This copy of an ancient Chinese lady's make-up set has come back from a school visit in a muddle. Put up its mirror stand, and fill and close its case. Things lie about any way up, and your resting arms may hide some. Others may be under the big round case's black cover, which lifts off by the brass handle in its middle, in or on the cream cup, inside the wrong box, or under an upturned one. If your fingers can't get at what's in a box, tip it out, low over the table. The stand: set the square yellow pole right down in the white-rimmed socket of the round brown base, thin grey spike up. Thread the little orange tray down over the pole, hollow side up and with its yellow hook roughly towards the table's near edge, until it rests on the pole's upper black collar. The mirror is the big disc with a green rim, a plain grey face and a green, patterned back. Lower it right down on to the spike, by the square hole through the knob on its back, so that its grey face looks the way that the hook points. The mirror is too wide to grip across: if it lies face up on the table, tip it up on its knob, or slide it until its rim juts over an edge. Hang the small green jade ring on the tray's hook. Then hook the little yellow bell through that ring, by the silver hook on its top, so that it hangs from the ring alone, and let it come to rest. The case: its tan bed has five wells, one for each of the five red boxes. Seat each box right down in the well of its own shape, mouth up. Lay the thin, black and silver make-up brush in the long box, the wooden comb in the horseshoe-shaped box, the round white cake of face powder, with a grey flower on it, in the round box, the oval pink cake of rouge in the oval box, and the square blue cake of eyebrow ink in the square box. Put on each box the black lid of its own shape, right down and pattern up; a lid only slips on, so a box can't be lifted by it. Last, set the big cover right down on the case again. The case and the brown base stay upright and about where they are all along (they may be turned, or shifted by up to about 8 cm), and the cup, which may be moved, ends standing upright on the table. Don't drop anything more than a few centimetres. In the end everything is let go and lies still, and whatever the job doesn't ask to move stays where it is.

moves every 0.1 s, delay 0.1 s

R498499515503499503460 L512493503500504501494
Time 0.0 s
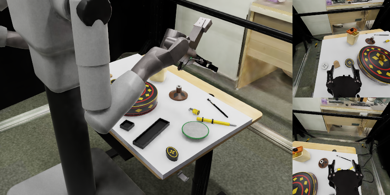C533 R560634517557560555570498429070e469625431 L448661582573554542550501413071e336595516

R496497530505498506460 L525485506500507502494
R496496533505497506471 L528479510501508500500
R497495534506498507490 L530482510500508500500
R497496536506498509500 L532487510500507501500
